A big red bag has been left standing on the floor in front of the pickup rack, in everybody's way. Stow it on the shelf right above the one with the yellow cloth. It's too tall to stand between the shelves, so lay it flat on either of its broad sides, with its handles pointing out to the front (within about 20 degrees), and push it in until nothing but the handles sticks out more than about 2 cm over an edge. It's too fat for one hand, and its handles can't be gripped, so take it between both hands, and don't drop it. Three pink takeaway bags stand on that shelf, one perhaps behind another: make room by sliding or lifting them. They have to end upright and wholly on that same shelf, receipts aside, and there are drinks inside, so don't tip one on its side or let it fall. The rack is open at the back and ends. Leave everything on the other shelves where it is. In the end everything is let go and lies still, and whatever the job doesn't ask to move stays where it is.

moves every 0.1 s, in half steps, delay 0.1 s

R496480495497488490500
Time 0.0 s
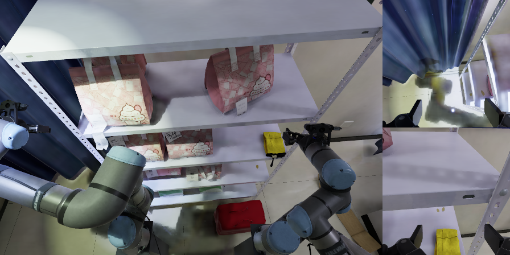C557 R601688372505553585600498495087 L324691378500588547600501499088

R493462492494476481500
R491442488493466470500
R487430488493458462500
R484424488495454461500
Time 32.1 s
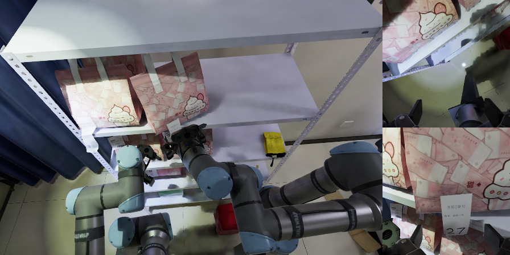C557 R477665354461550577589500545087 L433721333484597516586522454088

R497504508
R498504506
R498504506
R496504505
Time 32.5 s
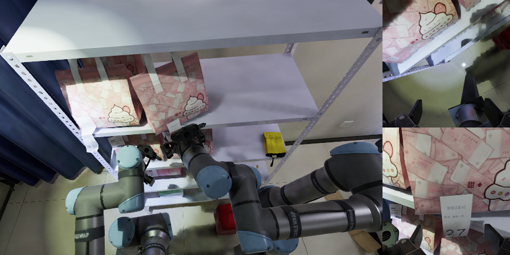C557 R477665355461550577589500545087 L433721333484597516586522454088

R496504505
R495504506
R497504508
R497504508
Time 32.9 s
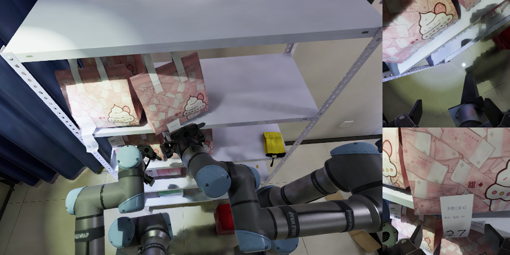C557 R477666355461550577589500545087 L433721333484597516586522454088

R498502506
hold
hold
hold
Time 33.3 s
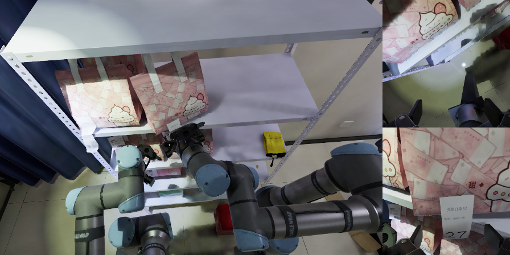C557 R476666356461550577589500545087 L433721333484597516586522454088

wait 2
R498500503 L506512502500504500500
R497500508 L512522504
R494500511 L516532505500506500500
R493500512 L521540506
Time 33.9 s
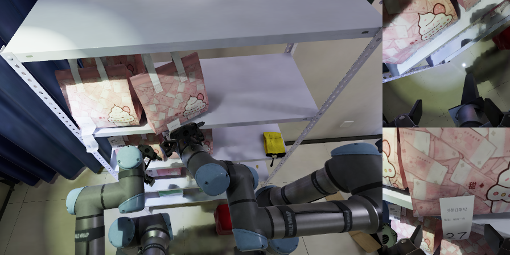C557 R476666357461550577589500545087 L434722333484597516585522452088

R492500514 L522542504499506502500
R492498514 L522544504
R492498517 L524544505499506502500
R492498517 L524546505499506502500
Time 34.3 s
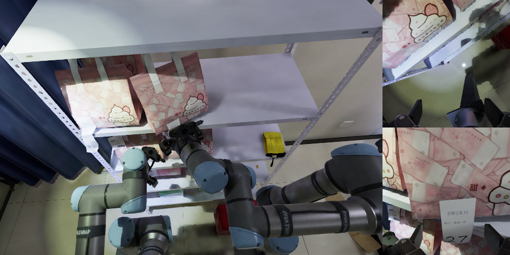C557 R475667359461550577589500545087 L436727334484597516584522450088

R493498512 L518536503
R493498512 L519536502
R493498512497500500500 L519536502499504502500
R493498512 L520540503
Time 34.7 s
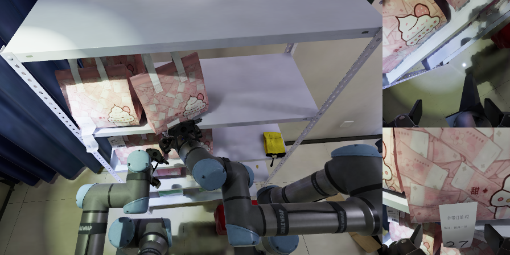C557 R474667360461550577589500545087 L438731334484597516583522449088

R494498515 L523542503500506503500
R494498515498500499500 L523544503
R492496517 L525544504500506503500
R491496516498500499500 L525546504
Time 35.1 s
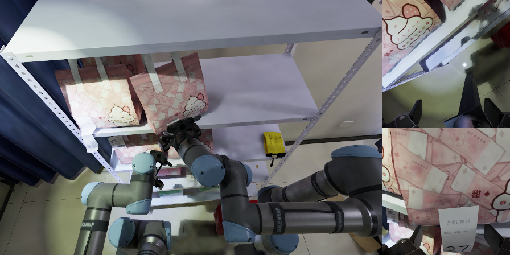C557 R474667362461551577589500545087 L441736335483597517582523447088

R491496516 L525546504499506502500
R493498512 L519536502
R490498513498506499500 L519536502
R488498513498510499500 L519536502
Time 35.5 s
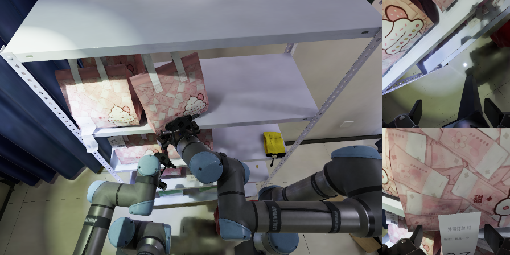C557 R473667364461551577589500545087 L444741335483597517580523445088

R484498515500514500500 L520540503499504502500
R482498517500516500500 L523542503
R481498518500518500500 L523544503499506502500
R481498518500518500500 L523544503
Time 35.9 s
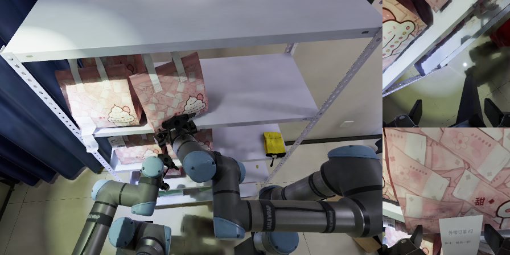C557 R471667366466552578592500540087 L447746336483597517579523444088

R480498520500520500500 L523544503
R480498520502520501500 L523544503500504503500
R479498521502522501500 L524544501500504503500
R479498521502524501500 L524544501
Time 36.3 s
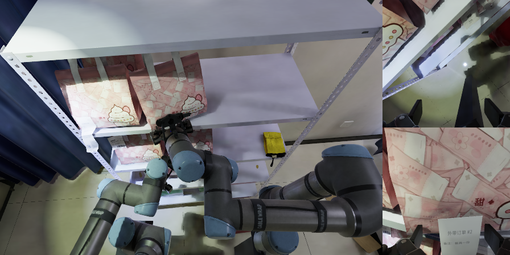C557 R468667368472552581595500533087 L450751336483597517578524442088

R479498521502524501500 L524544501500506503500
R481498518502522501500 L522540501
R483496520502522501500 L522540501
R481496521504522501500 L522540501499504502500
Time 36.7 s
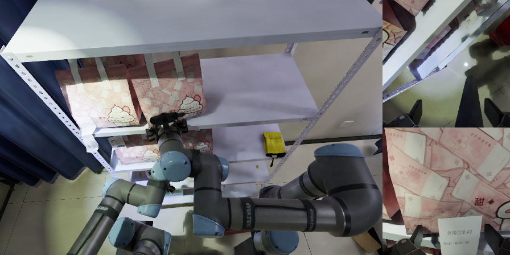C557 R466667370480551584597500523087 L452756337482597517577525441088

R482496524504524501500 L522542501
R481498526504524501500 L523542503499504502500
R481498526504524501500 L524544501
R484498521502520501500 L520536500
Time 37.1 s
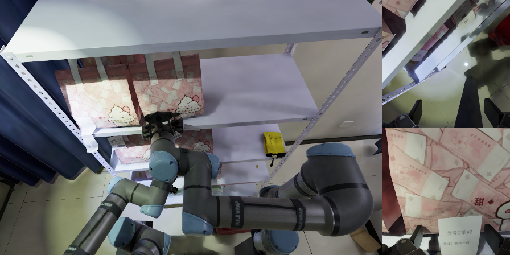C557 R464667373487550586599500515087 L455760337482597517576525440088

R488498516502516501500 L516530499500504500500
R490498513502512501500 L511522498
R494492498502508501500 L510520500
R498484486 L510522500
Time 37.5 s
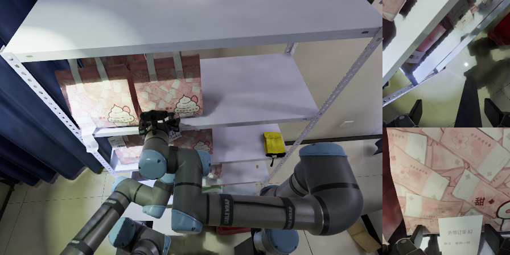C557 R462667375493549587600500508087 L457764337482597518575525439088

R501478473 L513524500499502502500
R499474464 L513524500
R500472460 L513526500
R501470458 L513526500500502503500
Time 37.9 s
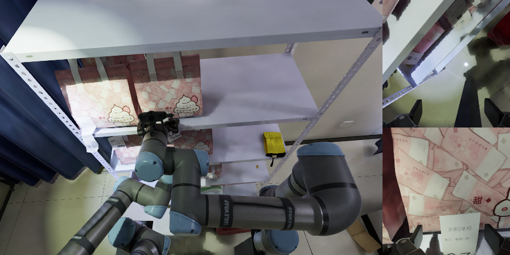C557 R462665373495549587600500506087 L458766337482597517574525438088

R503470457 L513526500
R502472461 L511522498
R505472461 L511522498502504501500
R506474459 L513524500
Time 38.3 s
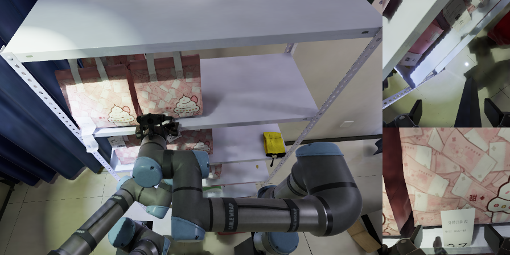C557 R462662367495549587600500506087 L460769337481597518574526438088

R507474458 L514526498
R507474458 L516528499
R508472456499502502500 L516528499499502502500
R508472456 L516528499
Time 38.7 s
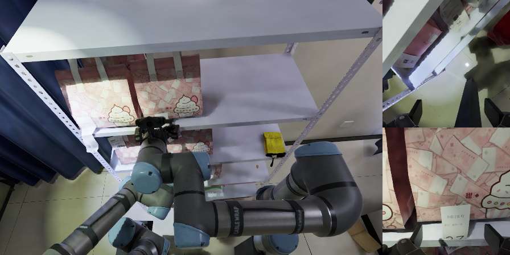C557 R463659363495549587600500506087 L462772337482597518573526437088

R507472455 L514530498
R506476462 L511526498499502502500
R514488465496502502500 L514528498
R521498469493504502500 L516530499502504501500
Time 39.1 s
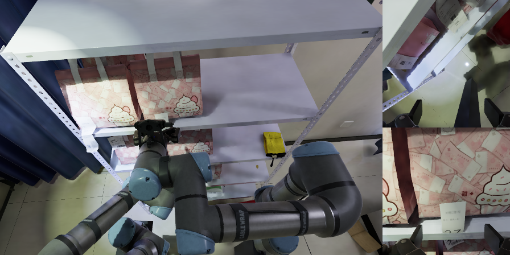C557 R464656358495549587600501505087 L463775337481597518572526436088

R529506469490504503500 L518534499
R533510470489506504500 L520538497502504501500
R536512469486506505500 L520538497
R537514471486508505500 L520540497500504503500
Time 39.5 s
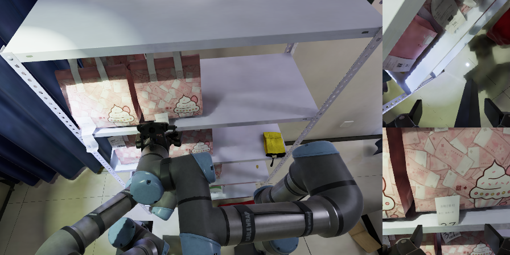C557 R466657355496552585600502503087 L466779337481596519571527435088

R539514469486508505500 L520540497
R532512474489506504500 L517534498
R533516480489506504500 L515530496500504500500
R532520484489506504500 L515528496
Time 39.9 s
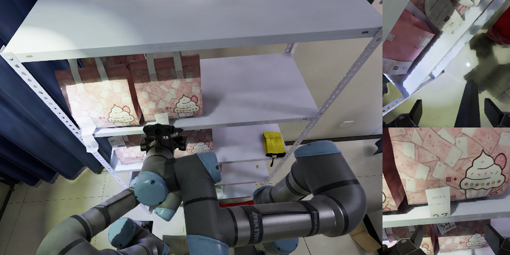C557 R471659351498557582600504500087 L468784337480596519570527434088

R535526487489508504500 L515528496
R537528488488508506500 L515530496500504500500
R538530489488508506500 L515530496
R538530489488508506500 L515530496
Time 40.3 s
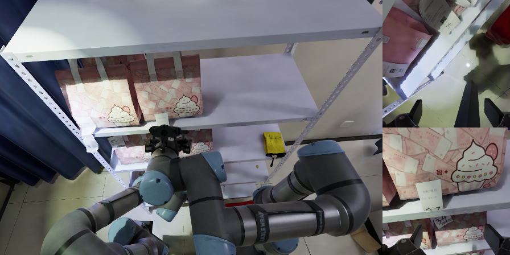C557 R475662350499561580600505497087 L470787337481596520569527433088

R537530491486508505500 L515530496500502503500
R533526493489508504500 L512526497
R533528493489508504500 L512524497
R535528494489508504500 L512524497502502501500
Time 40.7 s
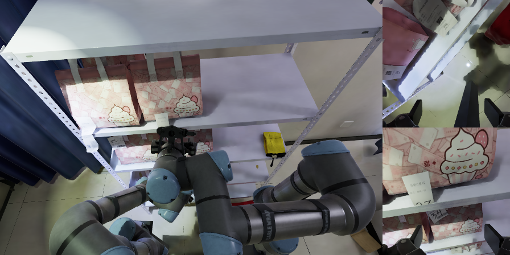C557 R479666348501565576599507493087 L472791337480596520568528433088

R536532495488508506500 L514524498
R536532495486508505500 L514524498
R536534495486508505500 L512526497502504501500
R536534495486510505500 L512526497
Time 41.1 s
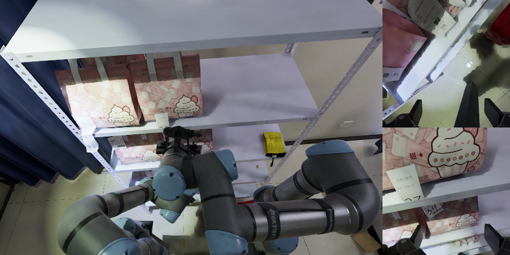C557 R484670348502569572599509489087 L474793337480596520568528432088

R538534496486510505500 L512526497
R534530495489508504500 L511522498
R532530497489508504500 L510522497
R532530497489508504500 L510522497
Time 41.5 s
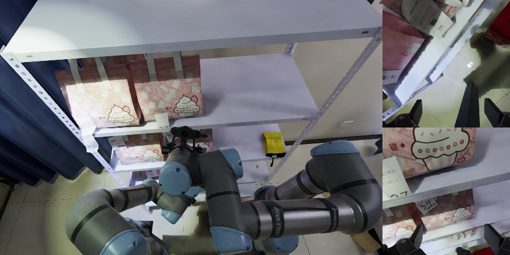C557 R487673347503572569598510486087 L475796336480596521567529431088

R534532498489508504500 L511522498500502500500
R535534497488508506500 L512522497
R537534498488508506500 L512522497
R537534498488508506500 L512522497502504501500
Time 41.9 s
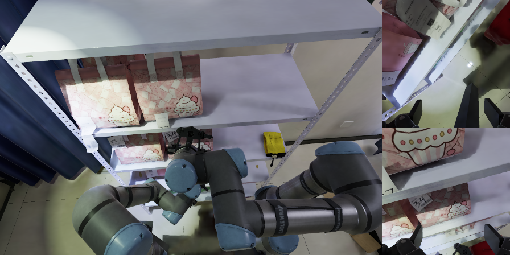C557 R491677347504575565598511482087 L476799336480596521566529431088

R537534498488510506500 L514522498
R532530497489508504500 L511520498
R532532497489508504500 L511520498
R532532497489508504500 L511520498
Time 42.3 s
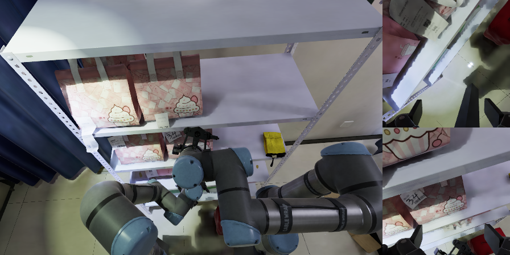C557 R495681347504579561597512478087 L478801336480596522565529430088

R532534497489508504500 L511522498
R534534498489508504500 L511522498503502500500
R535534497489510504500 L511522498
R535534497488510503500 L511522498
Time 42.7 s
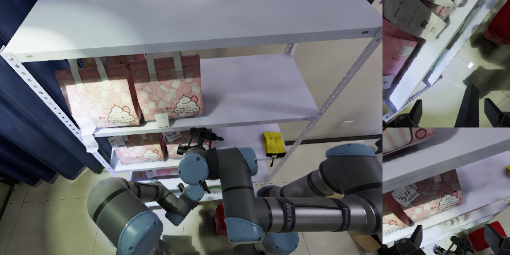C557 R499685346505582558596512474087 L479804336480595522565530430088

R535534497488510503500 L512522497
R531532499489508504500 L510520497500502500500
R531532499489508504500 L510520497
R531532499489508504500 L511520498
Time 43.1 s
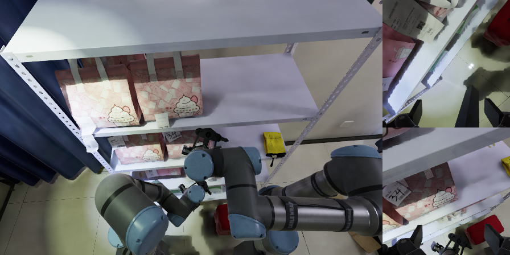C557 R504690346506585553594512470087 L480807335480595523564530430088

R532532497489508504500 L510520497502502501500
R531530499490508503500 L510520497
R530528497492506504500 L510518497
R527526498492506504500 L508516499502502501500
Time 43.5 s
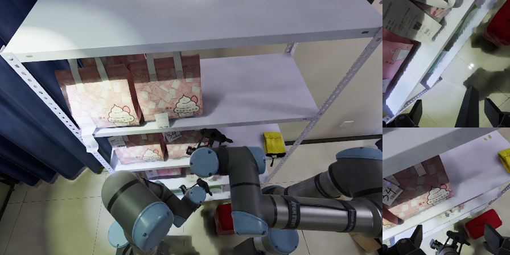C557 R507694346506587549593512466087 L482809335480595523564530429088

R524524498492506504500 L508514499
R521522499493506502500 L508514499
R520520497493504502500 L506512499
R518518499494504501500 L506510499
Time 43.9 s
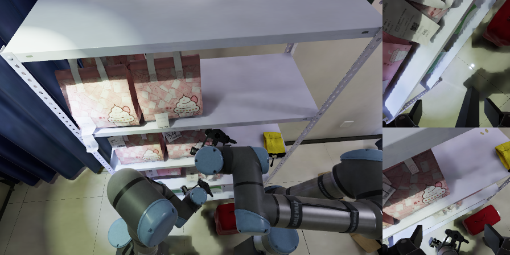C557 R510697346506589546592512463087 L483811335480595524563531429088

R517516498496504502500 L506510499501502498500
R516514499 L506508499
R514512498496504502500 L506508499
R511512498 L504508498
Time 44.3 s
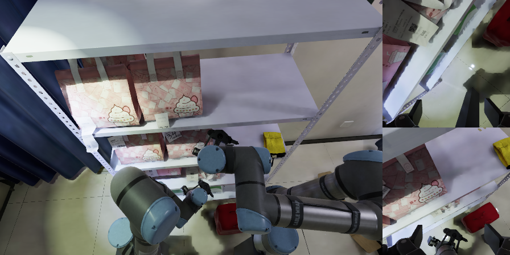C557 R512698345506589544592512462087 L483812335481595524563531429088

R511510498 L502508497
R510510500496502502500 L502506497
R508508499 L501506498
R508508499 L501506498
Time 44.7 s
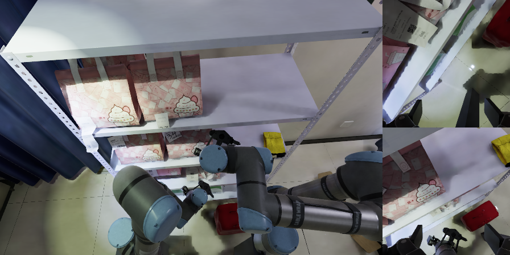C557 R513700345506590543591512461087 L484813335481595524563531429088

R508506499 L501506498
R507506500497502500500 L501504498
R507506500 L501504498
R507506500 L503504500
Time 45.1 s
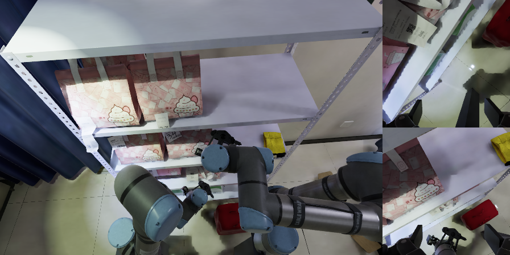C557 R514701345506591542591512460087 L484813335481595524563531429088

R506506499 L503504500
R506506499499502502500 L503504500
R506506499 L503504500
R506506499 L503504500
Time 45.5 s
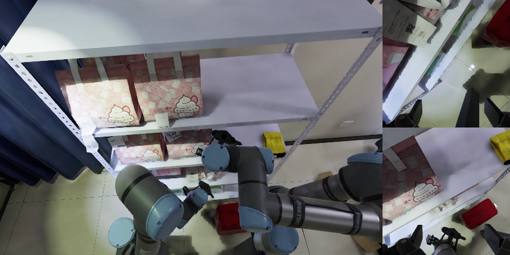C557 R515701345506591541591512460087 L484814335481595524563531429088

R507506498499502502500 L504504498
R506504499 L503504500
R506504499 L501502498
R503502500
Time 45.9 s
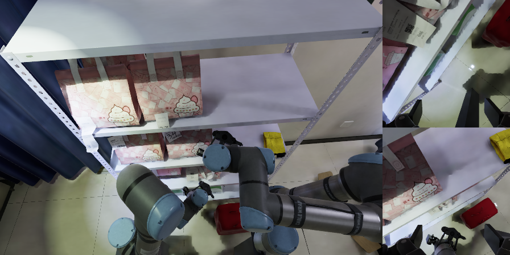C557 R515702345506591541590512459087 L484814335481595524563531429088

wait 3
R510508500496504502500 L504506498502502501500
R518516499493506502500 L505512496
R527526498492508504500 L508516496
R530530497490508503500 L510518497
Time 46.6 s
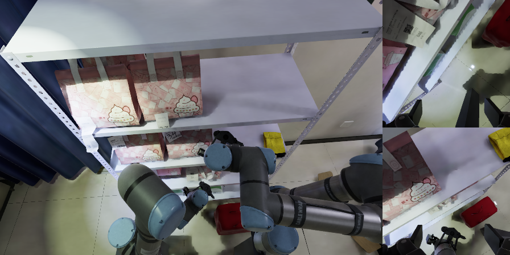C557 R517704345506592539590512457087 L484815334481595525562531428088

R532534497489508504500 L511520498502502501500
R532536497489508504500 L511520498
R534536498489508504500 L511522498503504500500
R532536497489508504500 L511522498
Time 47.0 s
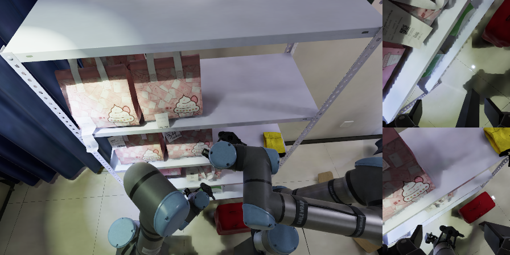C557 R520707345506593535588512454087 L486817334481595525562532428088

R532536497489508504500 L511522498
R534536495489508504500 L511522498
R534536495491508506500 L511522498
R535536497491508506500 L511522498
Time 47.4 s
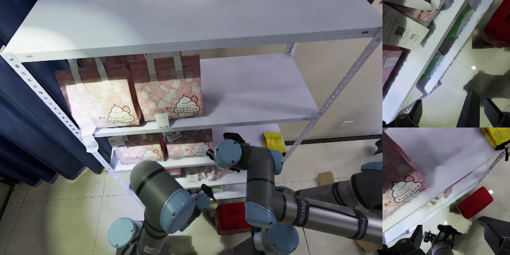C557 R524711344505595531586512450087 L487820334481595526561532428088

R535536497491510506500 L511522498502502501500
R535536497489510504500 L511522498
R534536495489510504500 L511522498
R534536495490508503500 L510522500503502500500
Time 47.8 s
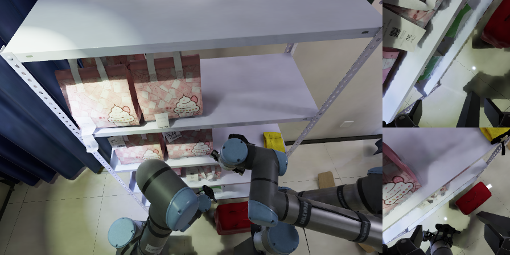C557 R528716344504596527584511447087 L488823333481595527560533427088

R534536495490508503500 L510522500
R534536495492508504500 L511522498
R534536495491508506500 L511522498501504498500
R534536495491508506500 L511522498
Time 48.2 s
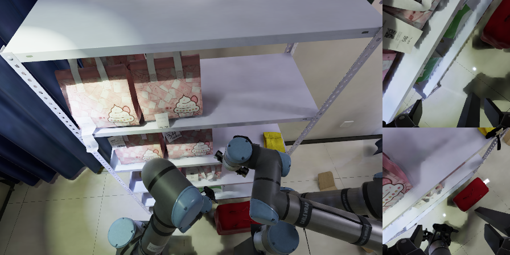C557 R532720343504597523582510443087 L489825333482594528560533427088

R532536494491510506500 L511522498
R532536494489510504500 L511524498
R532536494489510504500 L511524498503502500500
R532536494490508503500 L511524498
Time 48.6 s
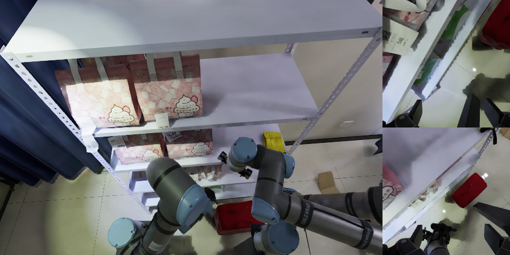C557 R536725343502598519579510439087 L491828333482594528559533426088

R532536494492508504500 L511524498
R532536494492508504500 L511522498503502500500
R532536494492508504500 L511522498
R532536494491510506500 L511522498
